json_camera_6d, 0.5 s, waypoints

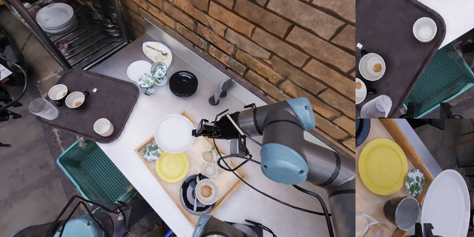R 64 51 578, -70 20 69, -70 -37 -61, 5. L -484 -25 490, -4 31 95, 25 92 -29, 34. Camera 766, 0 -40 -92
{"right": {"position": [0.064, 0.051, 0.578], "rotation": [-0.132, 0.907, -0.399, -0.703, -0.370, -0.608], "gripper": 0.005}, "left": {"position": [-0.484, -0.025, 0.490], "rotation": [0.968, -0.226, 0.110, 0.249, 0.924, -0.291], "gripper": 0.034}}

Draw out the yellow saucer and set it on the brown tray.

{"right": {"position": [0.074, 0.039, 0.559], "rotation": [-0.134, 0.908, -0.397, -0.709, -0.368, -0.602], "gripper": 0.000}, "left": {"position": [-0.467, -0.020, 0.472], "rotation": [0.969, -0.228, 0.097, 0.246, 0.926, -0.286], "gripper": 0.034}}
